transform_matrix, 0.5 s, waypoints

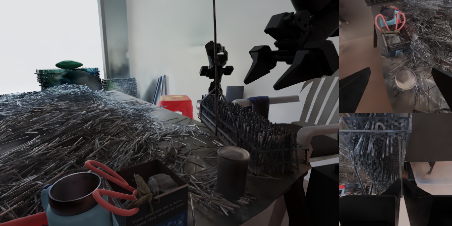R 101 -210 208, 7 68 -73, -99 10 0, 1. L 351 446 283, 75 2 -66, 2 -100 0, 86. Camera 641 804 332, -24 -93 -27, -97 25 0
right matrix: -0.077 -0.995 0.068 0.101 -0.721 0.103 0.685 -0.210 -0.688 0.003 -0.726 0.208; gripper: 0.001
left matrix: 0.660 0.022 0.751 0.351 0.014 -1.000 0.017 0.446 0.751 -0.001 -0.660 0.283; gripper: 0.086

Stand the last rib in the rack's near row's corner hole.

right matrix: -0.074 -0.995 0.070 0.092 -0.722 0.102 0.684 -0.208 -0.688 0.000 -0.726 0.206; gripper: 0.000
left matrix: 0.660 0.022 0.751 0.351 0.014 -1.000 0.017 0.446 0.752 -0.001 -0.660 0.283
